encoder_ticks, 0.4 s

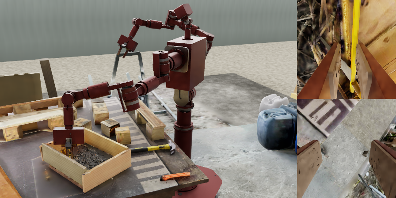R joints 18 83 -3 -53 108 68 -46, 570 -87 323, 32 42 -85, 94 -4 34, 46. L joints 4 1 13 -61 -90 74 -99, 227 921 50, -5 14 -99, 81 58 4, 13. Base. Camera -734 1911 830, 44 -83 -34, -88 -47 0
2248,2990,2008,1448,3278,2821,1524,46,2088,2061,2195,1358,1028,2896,923,13,0,0,2048

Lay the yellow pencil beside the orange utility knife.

2248,2990,2008,1448,3278,2821,1524,45,2085,2085,2203,1385,1028,2912,930,12,0,0,2048
